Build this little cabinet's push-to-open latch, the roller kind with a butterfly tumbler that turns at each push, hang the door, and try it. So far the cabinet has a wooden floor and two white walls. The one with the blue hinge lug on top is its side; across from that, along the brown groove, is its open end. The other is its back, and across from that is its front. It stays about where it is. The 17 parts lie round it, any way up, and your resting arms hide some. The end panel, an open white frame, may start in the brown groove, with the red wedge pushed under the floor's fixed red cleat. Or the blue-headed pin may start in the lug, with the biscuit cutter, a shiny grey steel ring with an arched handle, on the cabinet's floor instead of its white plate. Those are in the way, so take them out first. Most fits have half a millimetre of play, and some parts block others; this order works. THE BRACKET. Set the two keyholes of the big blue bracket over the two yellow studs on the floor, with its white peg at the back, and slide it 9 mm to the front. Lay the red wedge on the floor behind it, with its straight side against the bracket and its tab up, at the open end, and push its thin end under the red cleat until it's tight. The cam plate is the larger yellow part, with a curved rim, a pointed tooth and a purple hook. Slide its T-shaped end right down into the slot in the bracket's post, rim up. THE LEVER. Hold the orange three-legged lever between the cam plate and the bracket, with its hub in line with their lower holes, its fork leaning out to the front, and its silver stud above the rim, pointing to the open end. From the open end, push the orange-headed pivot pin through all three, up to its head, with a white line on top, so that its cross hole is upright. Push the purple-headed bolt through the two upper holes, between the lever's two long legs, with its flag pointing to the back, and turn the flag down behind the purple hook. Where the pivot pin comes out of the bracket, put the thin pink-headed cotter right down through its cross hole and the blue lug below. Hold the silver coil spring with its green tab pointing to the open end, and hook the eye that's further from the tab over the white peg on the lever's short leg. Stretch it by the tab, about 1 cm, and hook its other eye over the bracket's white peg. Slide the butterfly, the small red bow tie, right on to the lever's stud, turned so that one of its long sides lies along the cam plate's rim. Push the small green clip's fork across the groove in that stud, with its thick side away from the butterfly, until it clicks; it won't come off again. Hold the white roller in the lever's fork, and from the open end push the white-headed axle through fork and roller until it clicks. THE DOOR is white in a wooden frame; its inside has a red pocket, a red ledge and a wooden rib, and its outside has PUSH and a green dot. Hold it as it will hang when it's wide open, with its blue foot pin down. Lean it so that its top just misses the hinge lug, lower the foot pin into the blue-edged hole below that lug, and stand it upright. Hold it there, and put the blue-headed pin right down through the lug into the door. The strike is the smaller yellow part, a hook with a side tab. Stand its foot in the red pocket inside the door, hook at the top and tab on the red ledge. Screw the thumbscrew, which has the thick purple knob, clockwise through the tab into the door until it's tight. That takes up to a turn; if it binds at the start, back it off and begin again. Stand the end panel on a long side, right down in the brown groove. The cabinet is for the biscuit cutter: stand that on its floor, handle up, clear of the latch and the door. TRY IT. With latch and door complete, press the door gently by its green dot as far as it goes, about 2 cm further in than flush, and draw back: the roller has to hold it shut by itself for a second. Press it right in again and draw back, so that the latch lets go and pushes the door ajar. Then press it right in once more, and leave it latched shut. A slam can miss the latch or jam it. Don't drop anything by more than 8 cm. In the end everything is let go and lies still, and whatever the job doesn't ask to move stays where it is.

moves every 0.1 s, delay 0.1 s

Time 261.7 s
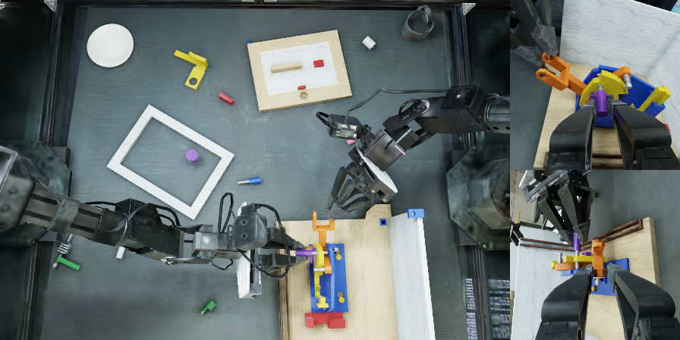C578 R534682271434543438499582558013 L524685255596529493502470404010

L513487498500500497500
L513487498500500496500
L513487497501501497500
L500500500500500500500
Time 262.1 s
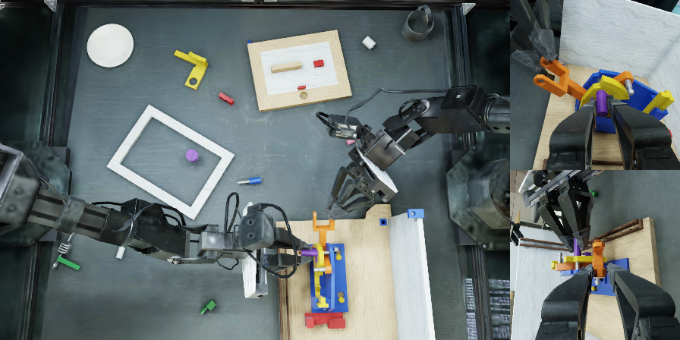C578 R534682271434543438499582558013 L526685255595529493503470405010

L500500500
L500499500
hold
hold
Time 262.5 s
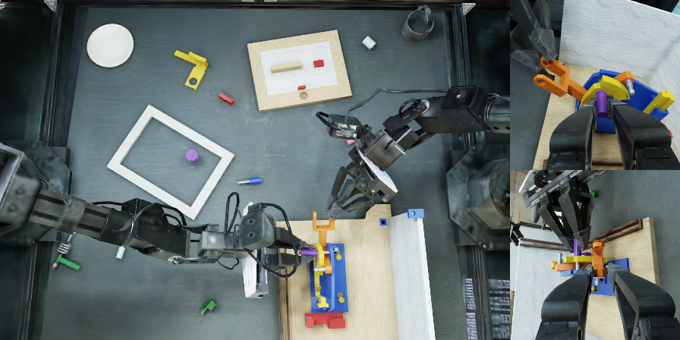C578 R534682271434543438499582558013 L526685255596529493503470405010

L500498499
L502496498510500500490
L504493498519500500491
L505492497524500500492
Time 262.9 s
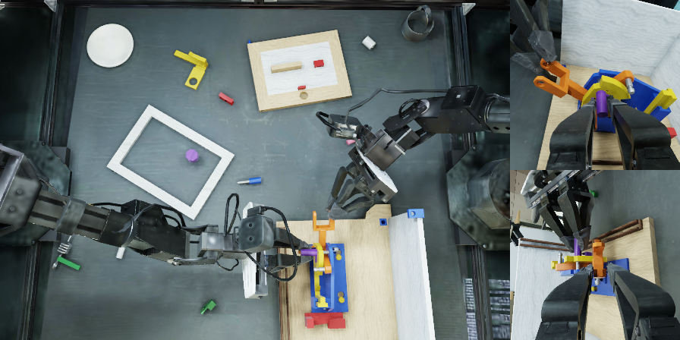C578 R534682271434543438499582558013 L526686255595530495502478402010

L505491497524500500492
L505492498524499499492
L505492497524499499492
L505491497524499498492
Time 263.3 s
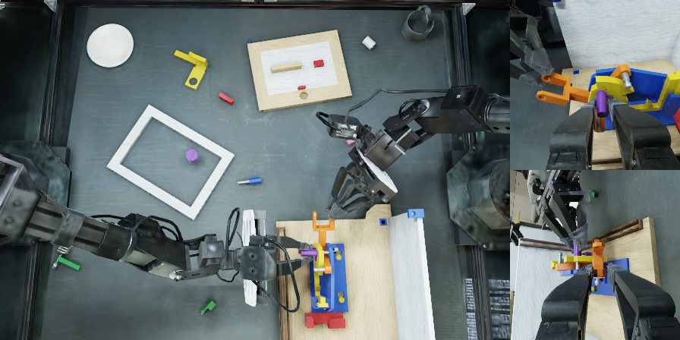C578 R534682271434543438499582558013 L526685255595531505501511401010

L505492498524500499492
L505491497523500498492
L505490496524500497492
L505490495524500497492
